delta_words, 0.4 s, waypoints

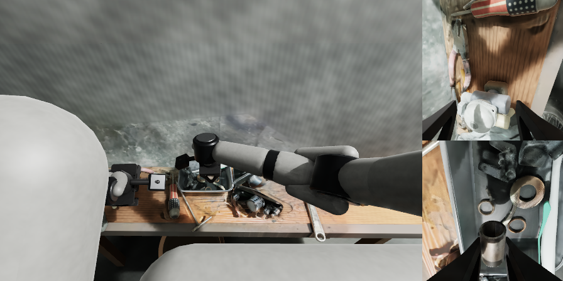R -4 606 414, 4 100 -3, -1 3 100, 23. L -228 530 327, -1 91 42, 3 42 -91, 59. Base. Camera 672, -1 71 70, 100 1 0

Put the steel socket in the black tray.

R left 6 down 18 close 23 L left 1 tipaway 0 open 1 B500500500
